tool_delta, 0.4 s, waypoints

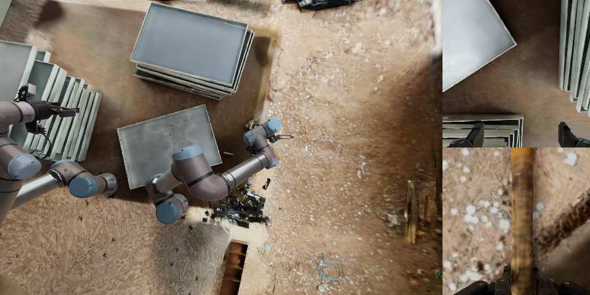R 269 1192 236, 1 100 0, -81 1 -58, 27. L -693 801 296, 13 89 43, -96 0 29, 88. Camera 1211, 0 99 13, 100 0 0

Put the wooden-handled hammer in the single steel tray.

R499502478499499500473
